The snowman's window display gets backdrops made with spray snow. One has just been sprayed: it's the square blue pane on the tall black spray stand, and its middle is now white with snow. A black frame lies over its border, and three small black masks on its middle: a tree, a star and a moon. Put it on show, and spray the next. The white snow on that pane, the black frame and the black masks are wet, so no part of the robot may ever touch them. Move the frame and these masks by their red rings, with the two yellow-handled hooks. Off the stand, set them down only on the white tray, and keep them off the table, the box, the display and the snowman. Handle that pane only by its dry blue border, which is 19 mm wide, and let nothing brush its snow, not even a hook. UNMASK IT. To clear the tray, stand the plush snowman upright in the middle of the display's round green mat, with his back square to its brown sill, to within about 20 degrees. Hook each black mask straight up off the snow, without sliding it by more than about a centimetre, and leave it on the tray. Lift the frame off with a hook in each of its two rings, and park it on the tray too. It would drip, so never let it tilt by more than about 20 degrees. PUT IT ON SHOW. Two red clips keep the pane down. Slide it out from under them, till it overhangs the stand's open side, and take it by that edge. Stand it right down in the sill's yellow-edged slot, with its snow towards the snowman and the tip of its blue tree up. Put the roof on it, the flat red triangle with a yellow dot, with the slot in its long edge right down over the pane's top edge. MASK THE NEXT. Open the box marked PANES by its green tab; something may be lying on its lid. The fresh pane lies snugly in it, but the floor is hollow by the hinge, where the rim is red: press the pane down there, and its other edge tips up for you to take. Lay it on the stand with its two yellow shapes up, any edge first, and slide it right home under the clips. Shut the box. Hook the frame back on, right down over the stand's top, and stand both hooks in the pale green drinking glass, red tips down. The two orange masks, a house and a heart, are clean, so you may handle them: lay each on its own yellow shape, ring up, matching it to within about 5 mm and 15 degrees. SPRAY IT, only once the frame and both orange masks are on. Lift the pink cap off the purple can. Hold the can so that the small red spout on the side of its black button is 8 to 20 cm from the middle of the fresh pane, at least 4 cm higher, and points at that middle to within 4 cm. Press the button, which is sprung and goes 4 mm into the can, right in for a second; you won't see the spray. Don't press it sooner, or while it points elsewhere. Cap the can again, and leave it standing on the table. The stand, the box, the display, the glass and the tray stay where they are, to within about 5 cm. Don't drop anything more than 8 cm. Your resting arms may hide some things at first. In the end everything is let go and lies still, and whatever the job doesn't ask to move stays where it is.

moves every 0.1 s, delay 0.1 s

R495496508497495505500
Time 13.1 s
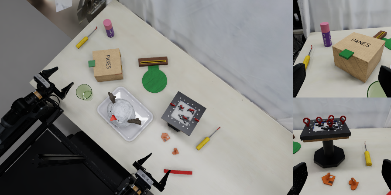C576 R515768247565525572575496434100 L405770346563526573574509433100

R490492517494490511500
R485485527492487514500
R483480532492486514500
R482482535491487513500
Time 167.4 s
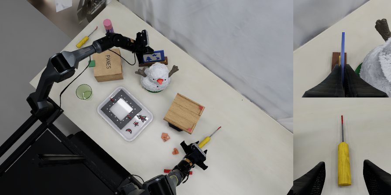C576 R569803266561557555567499426050 L511780382574567507510500401004

L504506499501500504497
L505506499500500504497
L505507499500500505497
L505507499500500505497
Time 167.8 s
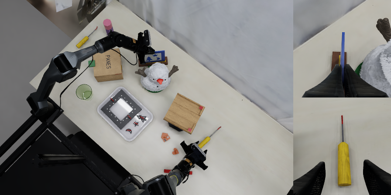C576 R569803266561557555567499426050 L512781382571570507510500401004

L506508499500500505497
L506508499500500505497
L504508499500500504497
L502508499501500503497
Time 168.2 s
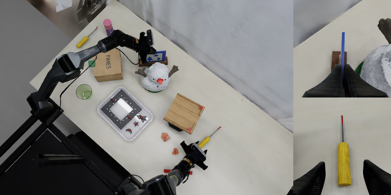C576 R569803266561557555567499426050 L514781382568573507510500401004

L501508499
L501509499
L501509499
L501509499
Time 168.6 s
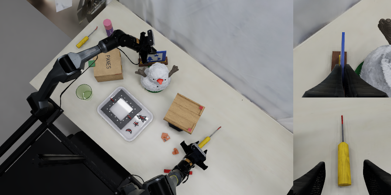C576 R569803266561557555567499426050 L514781382567574507510501401004

L501508500
L500508501
L500507501
L500507501
L500507501
L498503502500500499497
L496499503500500498497
L494496503501501497497
L494493502501501496497
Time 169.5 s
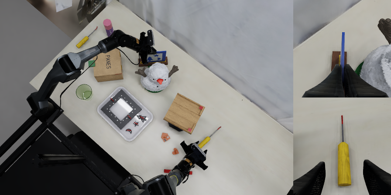C576 R569803266561557555567499426050 L514781382568573507510501401004

L494493502501501496497
L494493502
L495492502
L495492501
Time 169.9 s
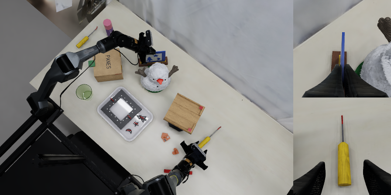C576 R569803266561557555567499426050 L513782382570571507510500400004

L495492501
L495492501
L496491502
L496490502
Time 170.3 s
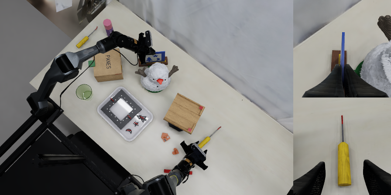C576 R569803266561557555567499426050 L513782381570571507509501400004

L497488502
L497488502
L498488502
L498489502
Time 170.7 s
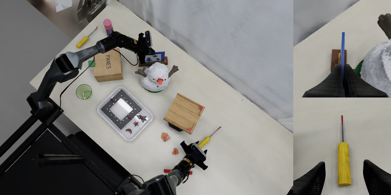C576 R569803266561557555567499426050 L512783381570571507509500400004

L498490502
L499493501
L500496501
hold
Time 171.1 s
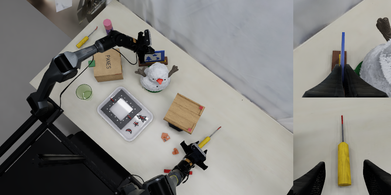C576 R569803266561557555567499426050 L512780382570571507509500400004

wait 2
L500501501
L501501501
L501502501
L501502501
L501503501
L501504501
L503504500500501501497
L504505499
L505506499500501503497
L505506500
L506507500500500503497
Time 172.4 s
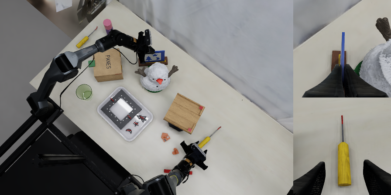C576 R569803266561557555567499426050 L512780382570572506508500400004

L506507499501500503497
L506508499501500503497
L506508499501500503497
L506507499
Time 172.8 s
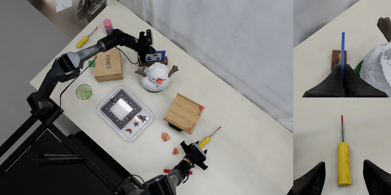C576 R569803266561557555567499426050 L513781382568573506509500400004

L505507499
L504507499
L503507499
L503507499
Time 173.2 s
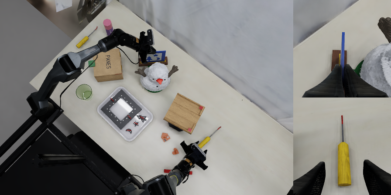C576 R569803266561557555567499426050 L513781382567574506509500400004

L503505499
L502504499
L501502500
hold
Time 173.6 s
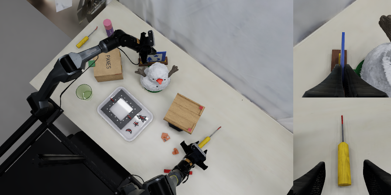C576 R569803266561557555567499426050 L514783382566575506508501400004

hold
hold
R497501494498506505490
R494502488496511510490 L501501500
R490502482495515515495 L501502500
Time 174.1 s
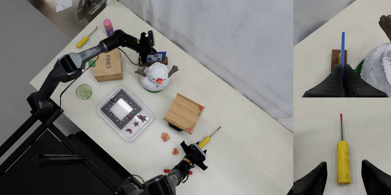C576 R569803265561560552565499424044 L514783382566575506508501400004

R489502479495517517500 L500502500
R488501477495517518500 L500502500500500500527
R487500477495517518500 L500502500500500500527
R486499474495517518500 L499502498499500501518
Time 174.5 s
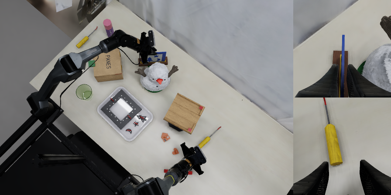C576 R565804257555576535549504413041 L515782383568573509509504400028

R485499473495517518500 L498504495497500502500
R485497471495517517500 L490497494496500502500
R485496471494517517500 L482489495496500502500
R485495469494518518500 L476482495497500502500
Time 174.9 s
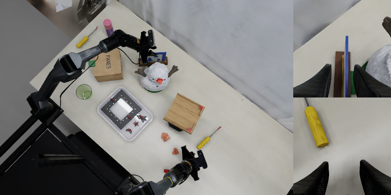C576 R562804251546586522534506406041 L514782383567574509509504400030

R484494469494517518500 L475478494497500501500
R485495473495515516500 L478479480500503503510
R485495478496514515500 L481482467502505505510
R488495482497512513500 L484486462503506507505
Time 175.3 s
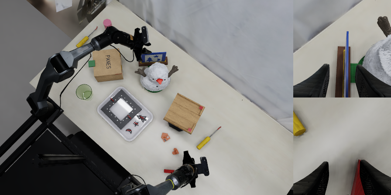C576 R558803242531595508517503402041 L506773382567574510509505401037

R489496485498511513500 L486489457504507507500
R489497487499511513500 L485491455505506507500
R488499488499511513500 L485492455505505507500
R487503489499511515500 L487493455506505505500
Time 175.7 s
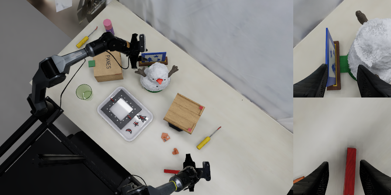C576 R556801237518598503504502400041 L501767368562578511499514401040

R487505491499510516500 L490493455507505504500
R487505492499510516500 L491495455507504503500
R490504495499507511500 L492497455507504501500
R493502497500505506500 L492498454507505500500
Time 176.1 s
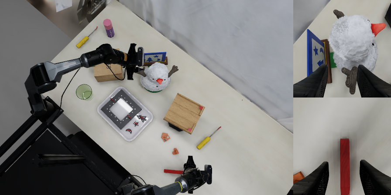C576 R554802235505600501496501400041 L499765355561578514493523403040

R495502498500503503500 L493499455507505499500
R497501498500502502500 L492499455507505498500
R497501498 L491499456507506497500
R496501499 L491499459506506497500
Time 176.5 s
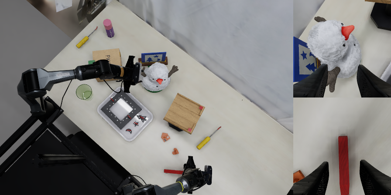C576 R553802234503600501494501400041 L497763339564575517486533407040

R497501499 L493500471504504498500
R498501499 L493500476503503498500
L493501479502503498500
L492501478502504498500
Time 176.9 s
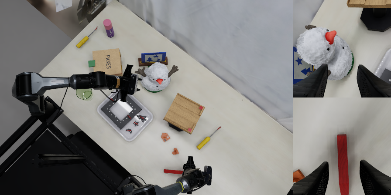C576 R553802234502600501493501400041 L495762331567572518483539410040

L493501480502504499500
L494501484501503499500
L494502487501502500500
L494503488501501500500
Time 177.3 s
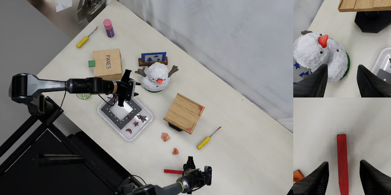C576 R553802234502600500493501400041 L494761326569570517479542412040

L494503488501501500500
L495503488500502500500
L495503489
L496503491
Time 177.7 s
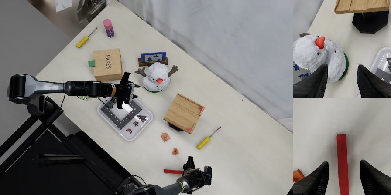C576 R553802234502600500493501400041 L493761323571569517478544413040

L496503494
L497504496
L497504497
L496504497
L497504496
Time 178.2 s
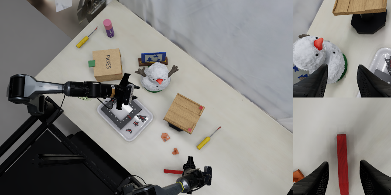C576 R553802234502600500493501400041 L492761322571569517477544413040

L497503497
L498502498
hold
hold
